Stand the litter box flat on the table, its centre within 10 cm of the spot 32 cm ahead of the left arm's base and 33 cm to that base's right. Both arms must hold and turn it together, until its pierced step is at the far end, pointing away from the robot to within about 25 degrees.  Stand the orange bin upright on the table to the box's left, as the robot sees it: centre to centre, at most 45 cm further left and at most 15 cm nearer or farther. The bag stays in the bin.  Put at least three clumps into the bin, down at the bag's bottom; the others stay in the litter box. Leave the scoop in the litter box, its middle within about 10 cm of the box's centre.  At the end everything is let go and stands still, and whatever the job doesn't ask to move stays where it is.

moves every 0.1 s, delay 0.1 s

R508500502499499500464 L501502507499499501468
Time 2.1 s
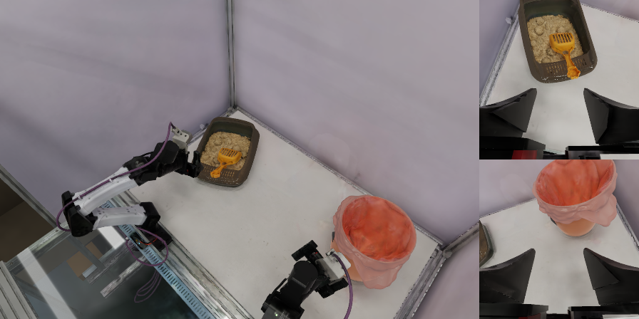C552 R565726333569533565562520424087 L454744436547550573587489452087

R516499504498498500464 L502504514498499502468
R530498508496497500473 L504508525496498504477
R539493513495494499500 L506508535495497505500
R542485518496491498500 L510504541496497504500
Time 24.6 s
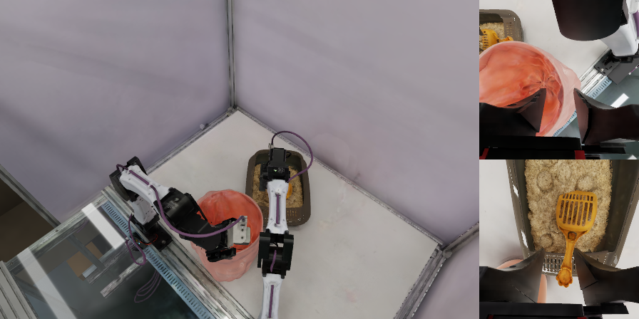C552 R535763421501586551600500497052 L493728344571570507499510401051

L499498500
L499498500
R500502500 L498499501
R500502500 L498499501
R500502500 L498499501
R501502500 L498499500
L498499500
L498499501
R500502500 L498499501
R500502500 L498504500
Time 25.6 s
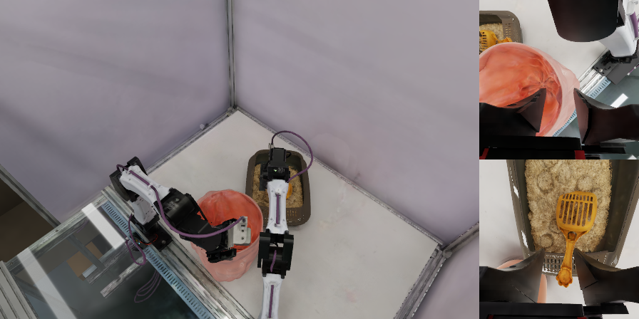C552 R535763421501586551600500497052 L493728343571570506499510400051

L498510500
L498520500
L500522498
L501520496498500498500
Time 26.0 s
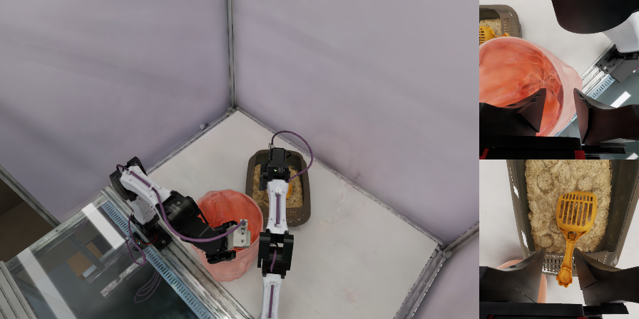C552 R535763421501586551600500497052 L492735345569572508498513401051

L503511494497500497500
L504507494496500496500
L504505495496500496500
L503505496496500496500
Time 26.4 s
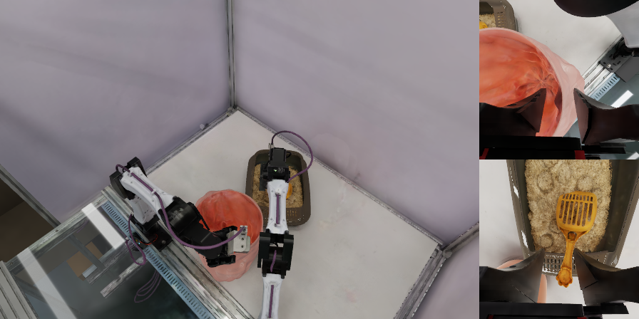C552 R535763421501586551600500497052 L492740344569572508498513401051

L503504496497500497500
L504503496497500497500
L504503496497500497500
L503503497498500497500
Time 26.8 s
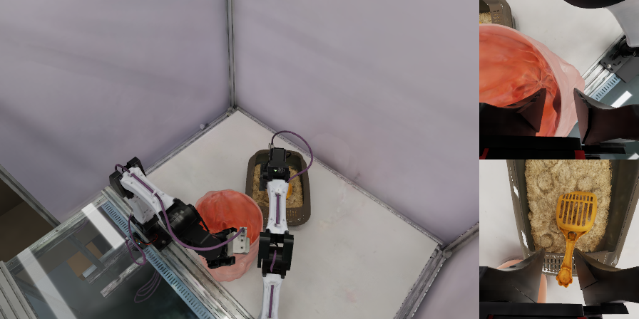C552 R535763421501586551600500497052 L492743344569572507498512401051

L502502498498500497500
L502499498498500497494
L502497498498500497494
L502495497498500497488
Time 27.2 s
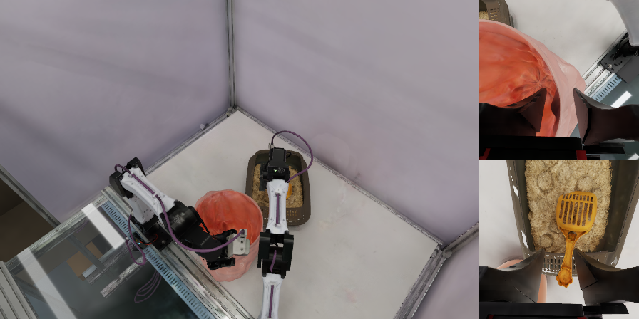C552 R535763421501586551600500497052 L492745344569572507498511401046

L502495498498500498488
L502496498499500498488
L501496498499500498488
L501496499499500498488
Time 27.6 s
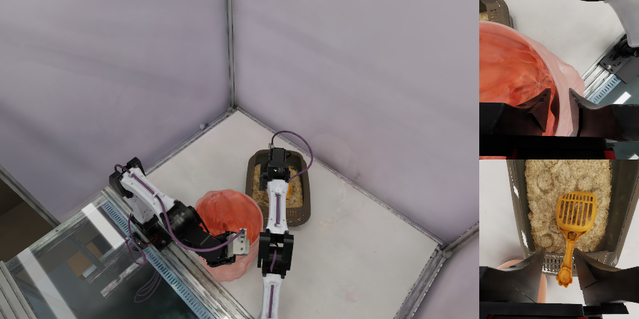C552 R535763421501586551600500497052 L492745344570571506498511401033

L501497499499499499488
L501498500499499499488
L501500501500499500488
L501500500500499500491
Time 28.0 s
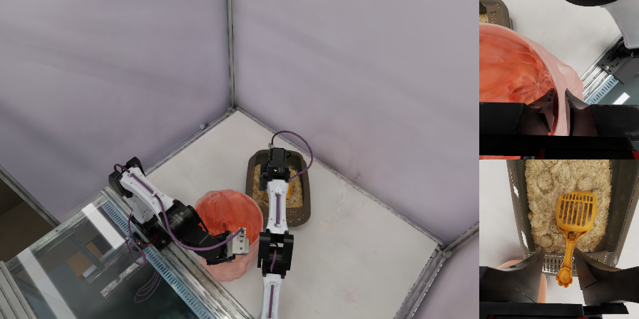C552 R535763421501586551600500497052 L492744343571570505498510401015

L501500500500499500494
L501500500500499500495
L501500500500499500495
L501500500500499500505
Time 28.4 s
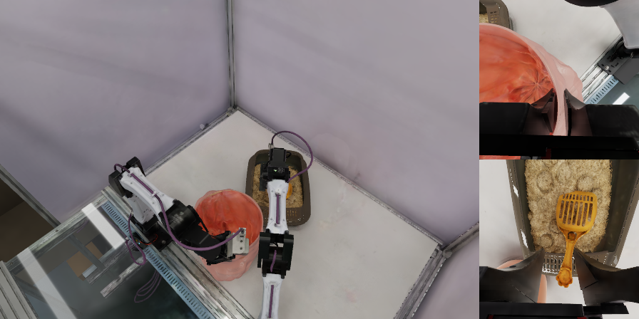C552 R535763421501586551600500497052 L492744343571570505498510401015

hold
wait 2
L497500507
L494500513500498500500
L487500526500496500500
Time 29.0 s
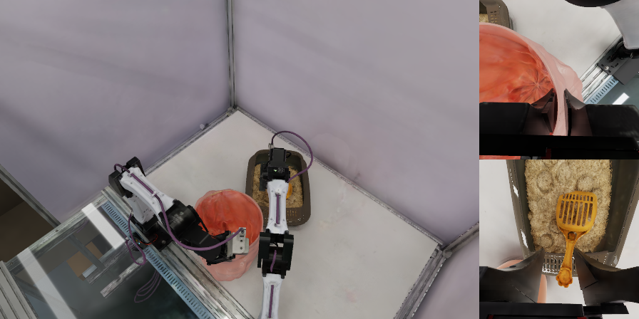C552 R535763421501586551600500497052 L492744343571570505498509400015

L480501537501495500500
L479501540501495500500
L480500546501494500500
L479503548502494501500
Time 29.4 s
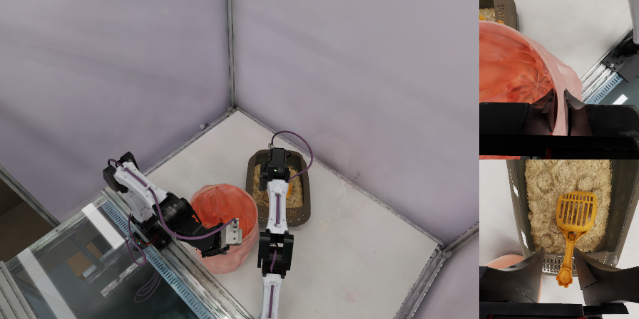C552 R535763421501586551600500497052 L487742351572569506502507400015

L479506546503494503500
L477507547503496503500
L475508547504498504500
L475511545504499505500
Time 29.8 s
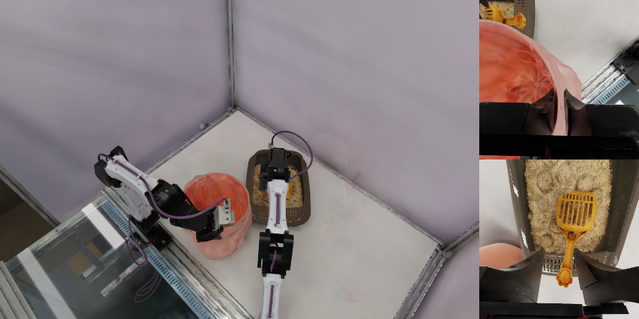C552 R535763421501586551600500497052 L482741364573567511509506401015

R493502501500499501500 L474510545504500505500
R487504501499498503500 L474510543503502506500
R483505502499498504500 L474512540503503506500
R471508503498497507500 L473512540503504506500
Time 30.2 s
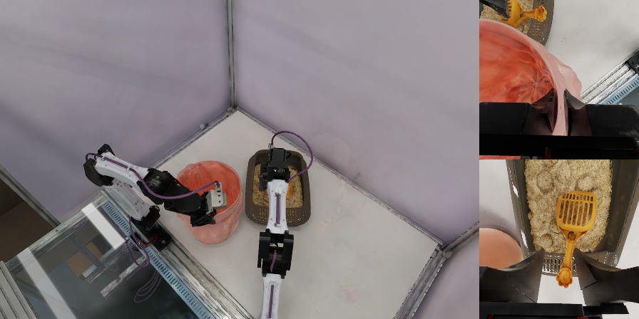C552 R535763421501586551600500497052 L477740376573567514513506401015

R458512504497495510500 L473513538504505506500
R450515505495494513500 L474514536503505507500
R450520505494494515500 L474514537503505507500
R454521504493496516500 L474514537503506507500
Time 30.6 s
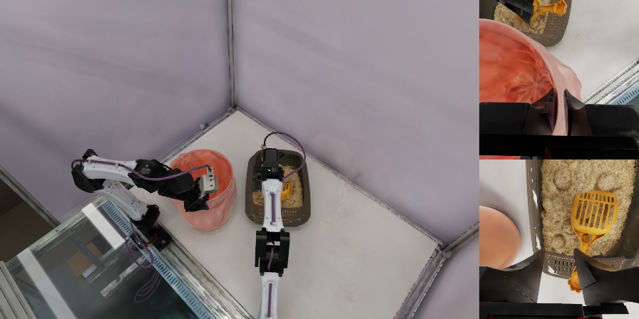C552 R525767423493587549600506503052 L471740389573566516516506402015

R462521500493497515500 L476515533503507507500
R470525499492499515500 L475515532502508507500
R476529498491499515500 L476514531501510507500
R479530499491500514500 L478513528501510506500
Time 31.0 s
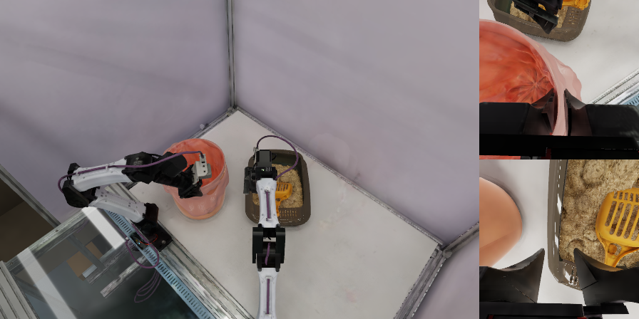C552 R515776424480589542598520506052 L463740404572566520521508402015

R483526499493500512500 L480513523500511506500
R487517499495501510500 L485513514500513505500
R490508500497501509500 L488512509499513504500
R491505501498501507500 L492510507499511503500
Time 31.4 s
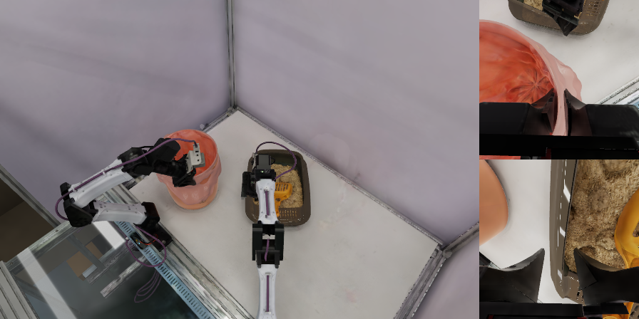C552 R512784423473589536596527506052 L457740414570567523521510403015

R491508500497501506500 L494509504498511503500
R492510500497501506500 L496508503498509502500
R494508500497501505500 L498507501498508502500
R494506500498501505500 L499505500498507501500
